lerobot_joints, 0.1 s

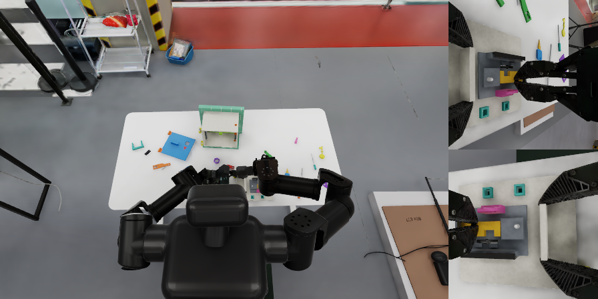R joints -56 -48 89 -123 29 76 80, 352 -220 31, 0 -12 -99, 100 2 0, 3. L joints -22 24 -51 -90 7 16 -44, 361 -126 13, 2 -86 -50, -100 -2 0, 70. Camera -122 -30 1256, 49 1 -87, 1 -100 -1
{"right_j1.pos": -56.0, "right_j2.pos": -48.2, "right_j3.pos": 88.6, "right_j4.pos": -122.7, "right_j5.pos": 28.9, "right_j6.pos": 76.2, "right_j7.pos": 79.8, "right_grip.pos": 3, "left_j1.pos": -22.4, "left_j2.pos": 23.6, "left_j3.pos": -51.5, "left_j4.pos": -90.5, "left_j5.pos": 6.8, "left_j6.pos": 16.4, "left_j7.pos": -44.2, "left_grip.pos": 74}

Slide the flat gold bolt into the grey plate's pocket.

{"right_j1.pos": -56.1, "right_j2.pos": -48.1, "right_j3.pos": 88.8, "right_j4.pos": -122.7, "right_j5.pos": 28.9, "right_j6.pos": 76.4, "right_j7.pos": 79.9, "right_grip.pos": 0, "left_j1.pos": -22.4, "left_j2.pos": 23.6, "left_j3.pos": -51.5, "left_j4.pos": -90.5, "left_j5.pos": 6.8, "left_j6.pos": 16.4, "left_j7.pos": -44.2, "left_grip.pos": 30}
